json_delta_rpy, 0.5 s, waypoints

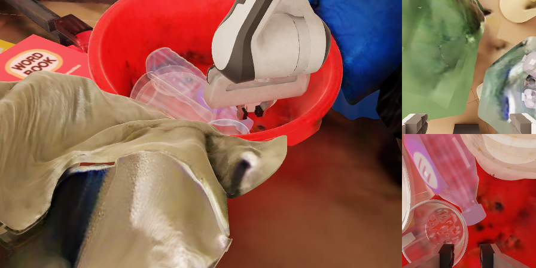R 483 -729 113, 7 7 -100, -61 -78 -10, 24. L 337 454 464, 4 -2 -100, 2 -100 3, 77. Camera 153 -4 781, 38 -63 -68, -85 -53 1

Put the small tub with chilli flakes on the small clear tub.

{"right": {"position": {"x": 5.1, "y": 4.8, "z": -43.6}, "rotation": {"roll": 3.2, "pitch": 1.7, "yaw": 0.1}, "grip": 0.33}, "left": {"position": {"x": 0.0, "y": 0.0, "z": -0.1}, "grip": 1.00}}
